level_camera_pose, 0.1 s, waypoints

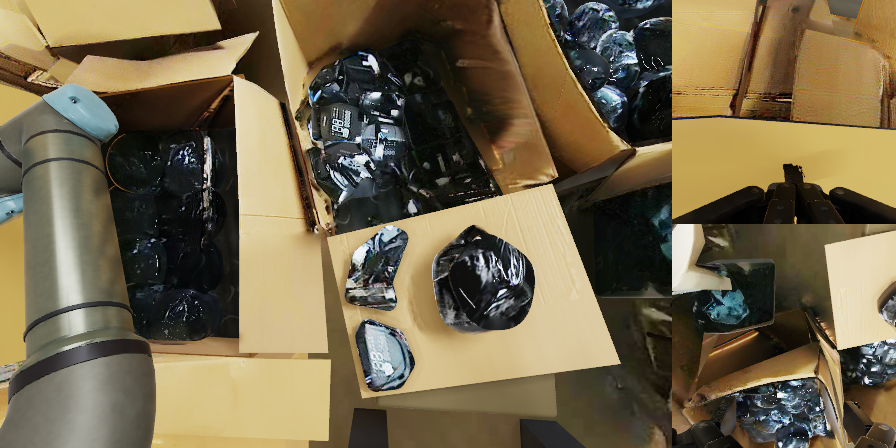R 480 238 -80, 0 88 48, -100 -2 3, 87. L -732 506 214, -67 73 14, 5 -15 99, 0. Camera 847, -12 99 12, 99 12 0
R620559230500588548400498503087 L317627304433573514505485599000

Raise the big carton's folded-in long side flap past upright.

L316627303433573514505485599000
